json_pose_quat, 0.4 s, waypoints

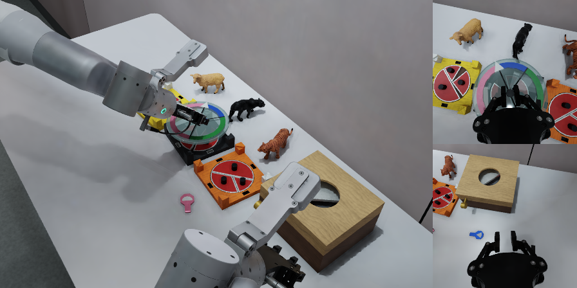R 474 -305 151, 68 17 -71, 25 -97 1, 21. L 591 100 74, 67 22 -71, 31 -95 1, 14. Camera 203 -529 717, 41 58 -70, 82 -57 0
{"right": {"position": [0.474, -0.305, 0.151], "rotation": [0.045, -0.917, -0.117, -0.379], "gripper": 0.021}, "left": {"position": [0.591, 0.100, 0.074], "rotation": [0.057, -0.913, -0.147, -0.375], "gripper": 0.014}}

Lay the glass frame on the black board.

{"right": {"position": [0.474, -0.304, 0.152], "rotation": [0.048, -0.916, -0.118, -0.379], "gripper": 0.022}, "left": {"position": [0.593, 0.100, 0.066], "rotation": [0.064, -0.910, -0.154, -0.379], "gripper": 0.000}}
